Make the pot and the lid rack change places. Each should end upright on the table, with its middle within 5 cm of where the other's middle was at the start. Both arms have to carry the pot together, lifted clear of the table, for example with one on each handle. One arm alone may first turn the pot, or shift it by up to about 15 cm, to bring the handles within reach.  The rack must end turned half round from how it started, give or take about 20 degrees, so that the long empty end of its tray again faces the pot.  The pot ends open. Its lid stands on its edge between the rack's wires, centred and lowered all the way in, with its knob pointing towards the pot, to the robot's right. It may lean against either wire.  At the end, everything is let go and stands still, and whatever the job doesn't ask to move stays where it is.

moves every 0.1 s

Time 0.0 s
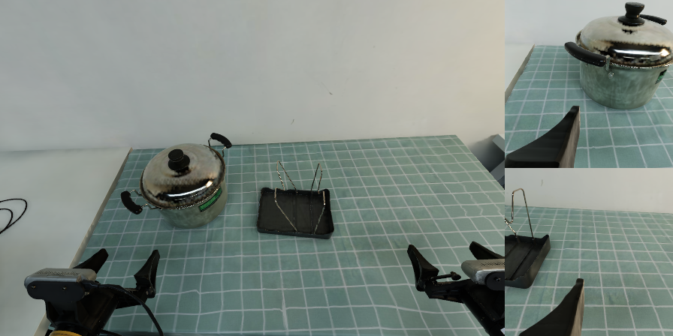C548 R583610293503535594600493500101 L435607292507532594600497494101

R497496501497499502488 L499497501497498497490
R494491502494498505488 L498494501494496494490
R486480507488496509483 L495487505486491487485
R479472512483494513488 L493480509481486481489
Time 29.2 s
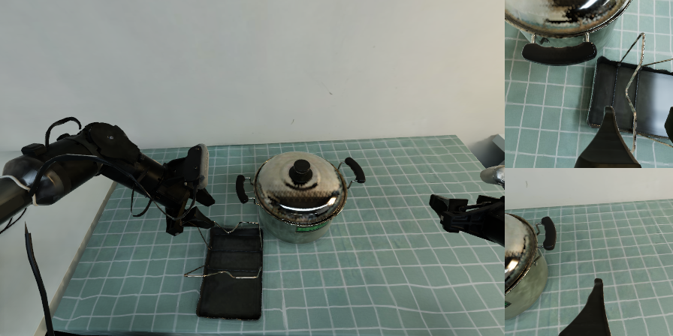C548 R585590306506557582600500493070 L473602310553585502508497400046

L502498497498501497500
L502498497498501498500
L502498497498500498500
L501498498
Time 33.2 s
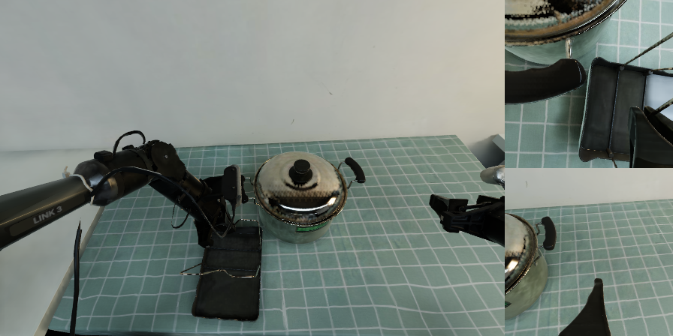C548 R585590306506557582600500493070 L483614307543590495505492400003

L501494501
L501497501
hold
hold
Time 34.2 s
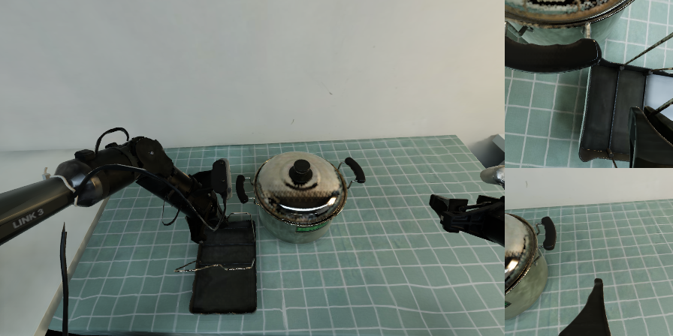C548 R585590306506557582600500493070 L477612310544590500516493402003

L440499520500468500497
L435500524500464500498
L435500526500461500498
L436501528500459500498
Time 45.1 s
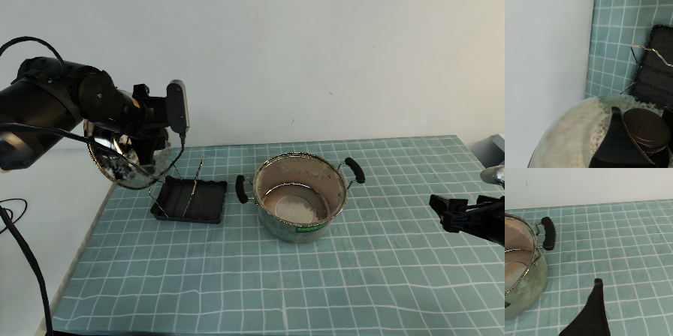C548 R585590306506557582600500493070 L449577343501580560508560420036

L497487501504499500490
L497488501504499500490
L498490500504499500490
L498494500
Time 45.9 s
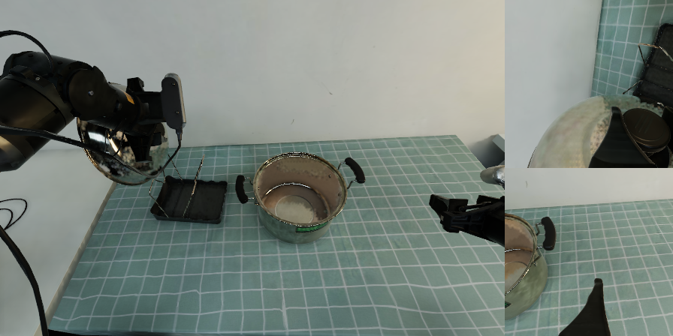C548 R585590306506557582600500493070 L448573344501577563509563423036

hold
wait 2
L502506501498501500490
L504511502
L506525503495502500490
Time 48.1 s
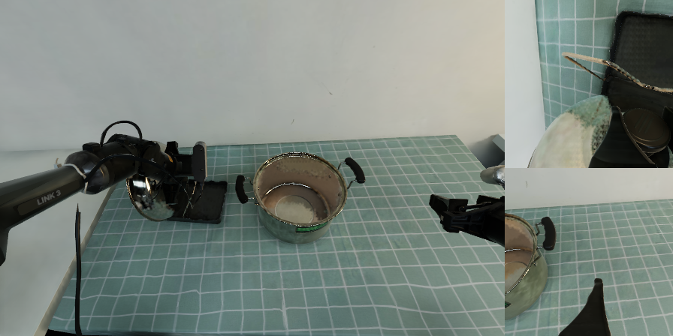C548 R585590306506557582600500493070 L449614345502587548503548413036

L503507497497501501490
L503507497497501501490
L502506497
L501505498
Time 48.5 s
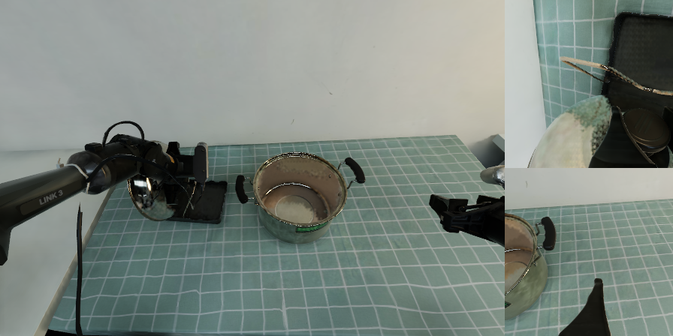C548 R585590306506557582600500493070 L450615345502588548502548412036

L500505498
L500504497
L500503497
L500503497
L500503497
L500503497
L500502497
L500502498
L500501499500500500520
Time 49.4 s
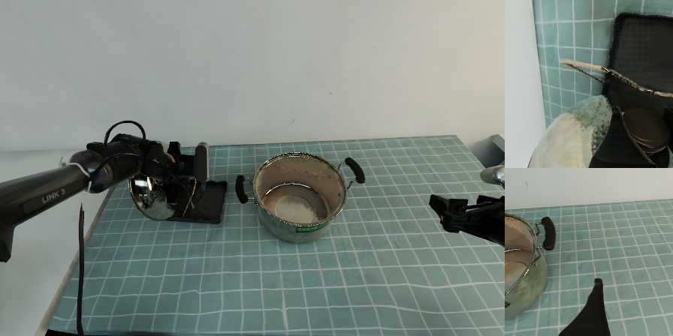C548 R585590306506557582600500493070 L450615345502588548501548412037

L501500500500500500520
L501497498500500500516
L500492499
L501482495
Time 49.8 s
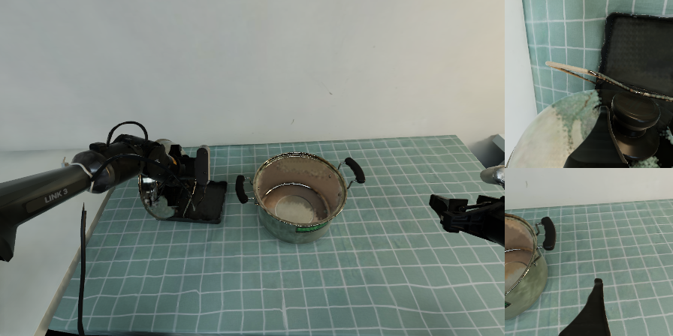C548 R585590306506557582600500493070 L450616343501590544501544410054

L500472492503500499500
L504461486504500499500
L507454482504500499500
L511451472507500500507
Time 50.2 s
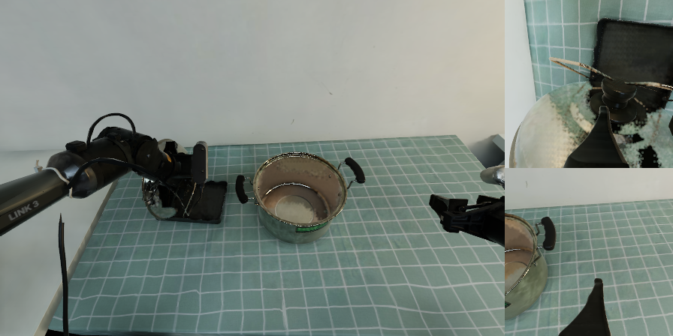C548 R585590306506557582600500493070 L452607336501590544502544410056

L512451463510501502507
L508456453516500503510
L502463446520500503507
L496469450523500499506
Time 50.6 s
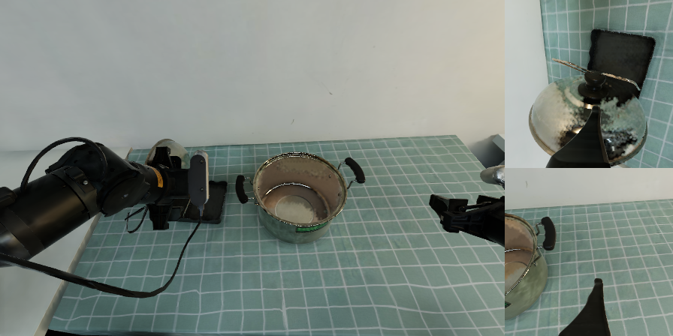C548 R585590306506557582600500493070 L456595319499583556500556417068

L492472457525500496500
L492477471522500494500
L493482482518500494500
L496486493512501495500
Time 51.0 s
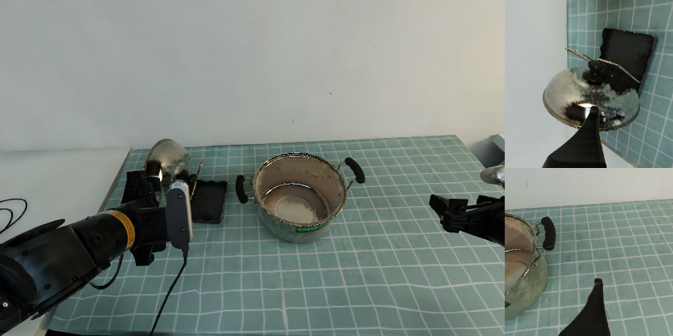C548 R585590306506557582600500493070 L453590308502570571503571430069

L499490499507501497500
L501491502505501498500
L501492502504502499500
L501492502504502499500
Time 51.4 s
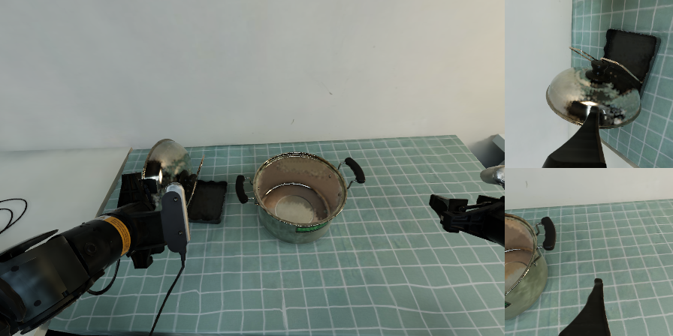C548 R585590306506557582600500493070 L453589308503568573505573432069

L501493502503502499500
L501494503503502500500
L501495502
L501496502
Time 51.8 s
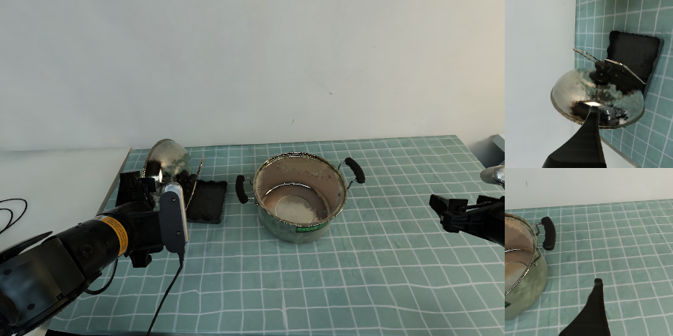C548 R585590306506557582600500493070 L453588308504567574504574433069

L501498501
hold
hold
hold
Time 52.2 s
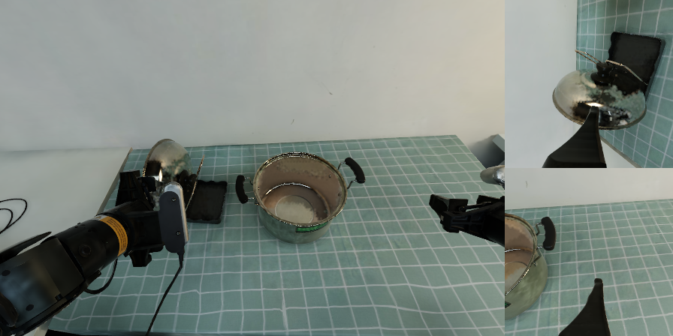C548 R585590306506557582600500493070 L453588308505566575503575434069

hold
hold
hold
hold
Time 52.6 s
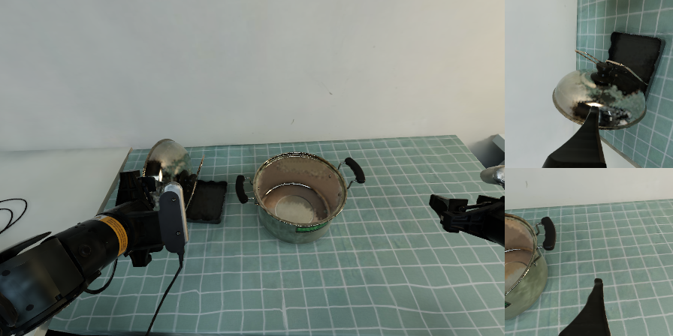C548 R585590306506557582600500493070 L453588308505566575503575434069

hold
hold
hold
hold
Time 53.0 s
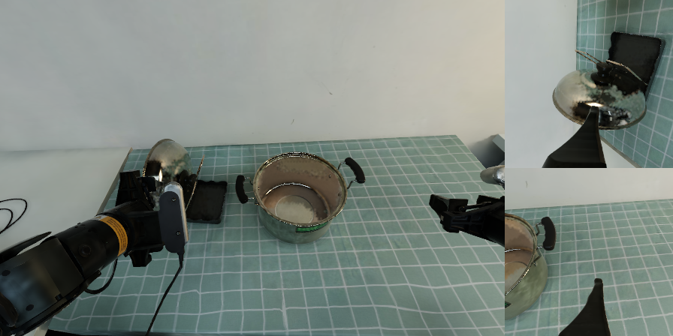C548 R585590306506557582600500493070 L453588308505566575503575434069

hold
hold
hold
hold
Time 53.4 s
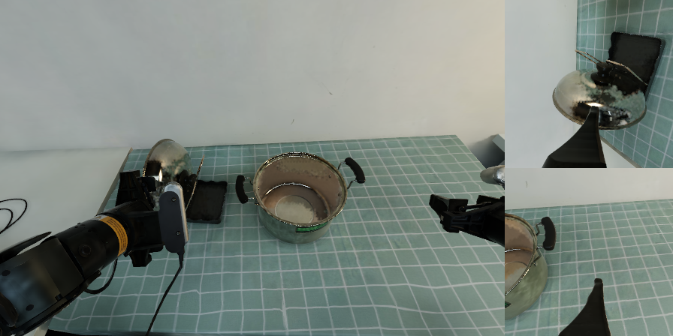C548 R585590306506557582600500493070 L453588308505566575503575434069

done
